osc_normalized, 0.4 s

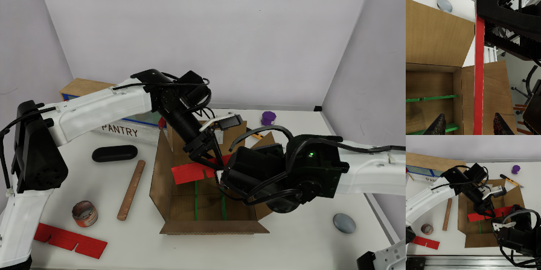R 207 -153 259, 87 -5 -49, -48 -27 -83, 43. L 215 -57 229, -39 -67 -62, -86 4 50, 49. Camera -183 -18 678, 74 0 -67, 2 -100 2

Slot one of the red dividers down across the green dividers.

[0.000, 0.000, 0.000, 0.000, 0.000, 0.000, 0.31, -0.002, -0.004, -0.001, 0.000, 0.000, 0.000, -0.06]
